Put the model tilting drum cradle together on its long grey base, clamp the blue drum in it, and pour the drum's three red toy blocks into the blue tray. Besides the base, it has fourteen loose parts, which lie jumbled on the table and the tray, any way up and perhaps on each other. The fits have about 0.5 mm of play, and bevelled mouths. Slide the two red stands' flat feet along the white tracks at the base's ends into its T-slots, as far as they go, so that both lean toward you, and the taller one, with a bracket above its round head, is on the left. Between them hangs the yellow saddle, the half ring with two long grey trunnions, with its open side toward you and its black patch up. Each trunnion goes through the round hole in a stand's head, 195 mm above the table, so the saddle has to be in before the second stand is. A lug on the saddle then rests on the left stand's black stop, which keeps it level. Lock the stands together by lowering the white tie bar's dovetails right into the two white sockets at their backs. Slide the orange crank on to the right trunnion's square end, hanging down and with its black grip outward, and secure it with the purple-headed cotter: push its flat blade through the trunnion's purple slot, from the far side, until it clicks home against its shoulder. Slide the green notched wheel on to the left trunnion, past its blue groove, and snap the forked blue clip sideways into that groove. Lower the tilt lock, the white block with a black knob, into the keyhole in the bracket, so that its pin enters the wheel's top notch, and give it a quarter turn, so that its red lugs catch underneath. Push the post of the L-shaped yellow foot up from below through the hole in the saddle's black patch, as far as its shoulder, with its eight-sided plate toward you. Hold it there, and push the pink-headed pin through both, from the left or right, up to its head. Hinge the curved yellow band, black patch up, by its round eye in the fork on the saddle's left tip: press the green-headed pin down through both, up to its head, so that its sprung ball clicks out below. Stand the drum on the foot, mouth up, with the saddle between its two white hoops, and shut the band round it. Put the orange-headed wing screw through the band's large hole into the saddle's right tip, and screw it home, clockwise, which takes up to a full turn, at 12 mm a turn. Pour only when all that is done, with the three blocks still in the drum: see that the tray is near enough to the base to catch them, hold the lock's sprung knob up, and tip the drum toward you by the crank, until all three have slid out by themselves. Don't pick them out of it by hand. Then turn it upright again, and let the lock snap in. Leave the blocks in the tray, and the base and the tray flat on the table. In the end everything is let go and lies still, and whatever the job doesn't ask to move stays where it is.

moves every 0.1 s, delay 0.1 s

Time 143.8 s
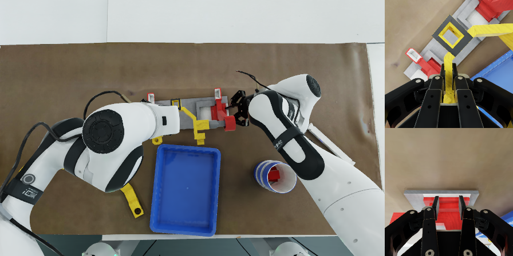C583 R536707290448585495509500400036e588595189 L479664281515596525573507432011e412580161

R485502502
R487503503
R487503504
R489503504
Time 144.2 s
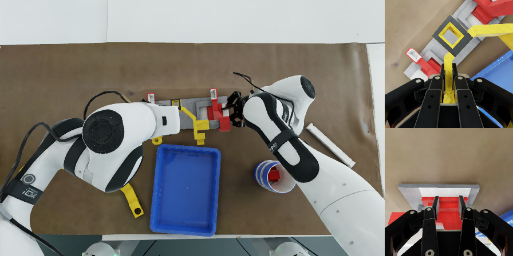C583 R532707290448585495509500400036e587595189 L479664281515596525573507432011e412580161

R488503505
R486503505
R484503505
R486503505
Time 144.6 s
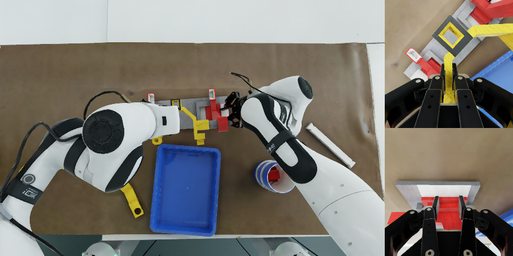C583 R531707289448585495509500400036e586595189 L479664281515596525573507432011e412580161

R485503506
R485503506
R484503506
R484503506
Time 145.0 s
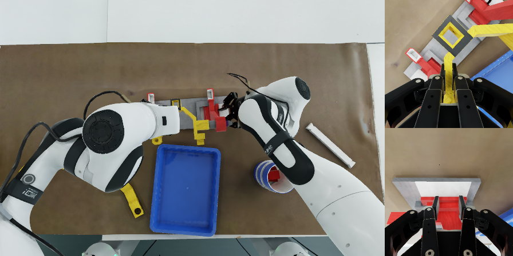C583 R529707289448586495508500400036e586595189 L479664281515596525573507432011e412580161

R481503506
R478503506
R475503505
R474503505
R472503505
R473504506
R478506507
R483508506
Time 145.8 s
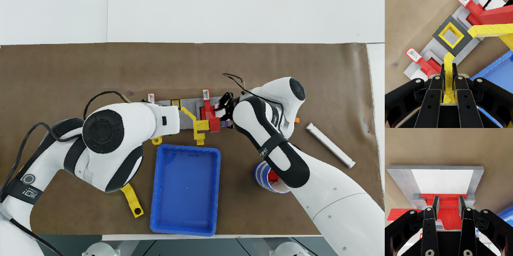C583 R525705288448585496508500400036e585595188 L479664281515596525573506432011e412580161

R480508506
R477508506
R474508506
R473508506
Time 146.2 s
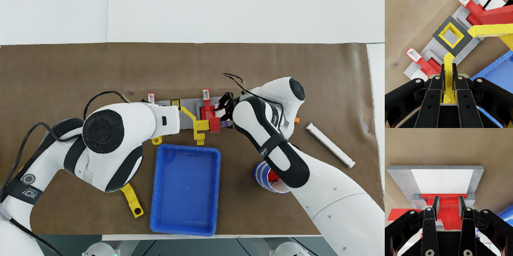C583 R525705288448585496508500400036e584595188 L479664281515596525573506432011e412580161

R474508506
R474509506
R474509506
R474509506
R474509506
R474509506
R474509506
R474509506
R474509506 L500500500500500500514
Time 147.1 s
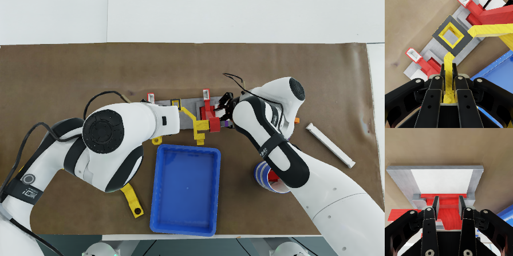C583 R524705288448585496507499400036e584595188 L479664281515596525573506432011e412580161

R474509506 L500500500500500500514
R474509506 L500500500500500500514
R474509506 L501500500500500500505
R474509506 L503500499
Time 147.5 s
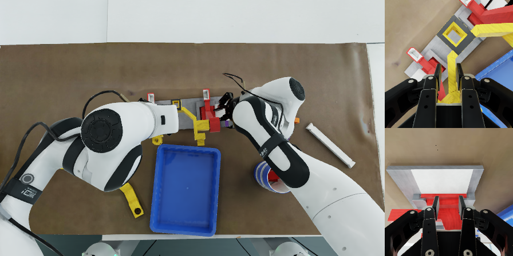C583 R524705288448585496507499400036e584595188 L478664281514596525574507433025e412580161

R474509506 L504500498
R474509506 L503500498
R474509506 L503500498
R474509506 L503500499
R474509506 L502500499
R474509506
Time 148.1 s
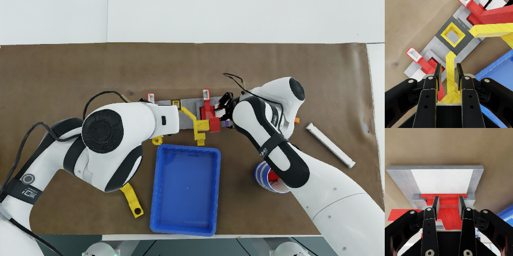C583 R524705288448585496507499400036e584595188 L479664281515596525573507432025e412580161

R474509506
R474509506
R474509506
R474509506
R474509506
R474509506
R474509506
R474509506
R474509506 L499494499
R474508506 L498489497
R479506506 L497483496
R484504507 L496480493
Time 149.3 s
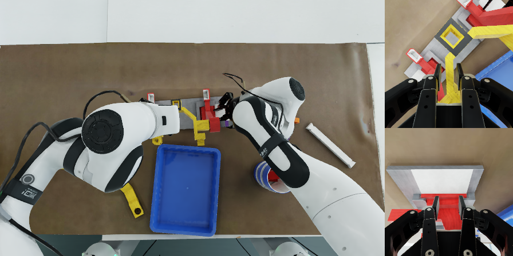C583 R524705288448585496507499400036e584595188 L479662281515596526573507432025e412580161

R490502507 L494479491
R495500507 L494478490
R501498508 L493478489
R506496508 L493477489
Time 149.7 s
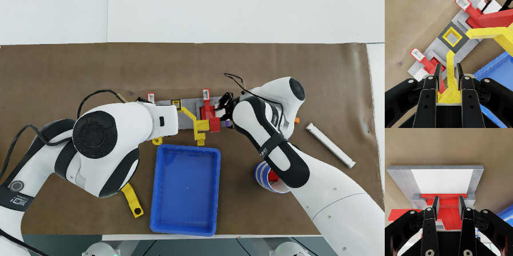C583 R524705289448585496507500400036e585595188 L478657280515595527573508432025e411579158

R513494508 L490472487498499501500
R520493507 L487467486499498501500
R530489507 L482459483499496502500
R538486505499499499500 L477454480500495503500
